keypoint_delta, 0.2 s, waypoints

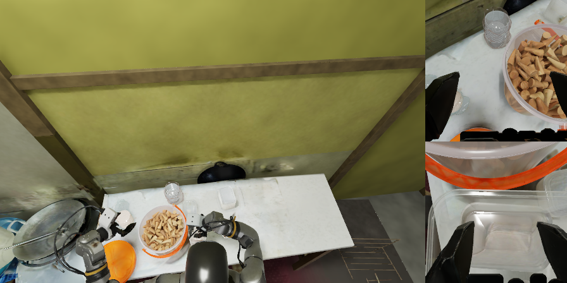R -66 986 321, -49 87 4, 9 1 100, 58. L -345 843 313, 41 58 71, 88 -3 -48, 82. Camera 1132, 1 75 66, 100 -1 0

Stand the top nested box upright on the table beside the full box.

R501498500496499484499500515 L500500500
